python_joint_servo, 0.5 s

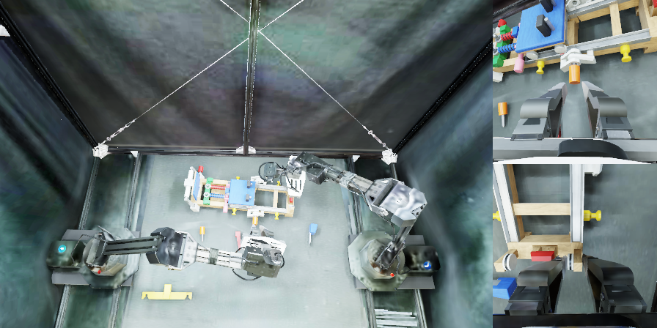R joints -42 13 15 2 60 -37, 258 -175 74, 0 1 -100, 100 -9 0, 17. L joints -5 50 -33 43 93 91, 102 -43 72, 71 20 -68, -7 -94 -34, 19. Camera -215 28 1236, 44 -2 -90, 1 -100 3
right.servo_j([-0.740, 0.232, 0.261, 0.027, 1.051, -0.642])
right.gripper.move(0.017)
left.servo_j([-0.095, 0.877, -0.569, 0.746, 1.620, 1.583])
left.gripper.move(0.019)

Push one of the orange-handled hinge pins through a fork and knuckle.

right.gripper.move(0.001)
left.servo_j([-0.122, 0.877, -0.552, 0.736, 1.626, 1.553])
left.gripper.move(0.001)
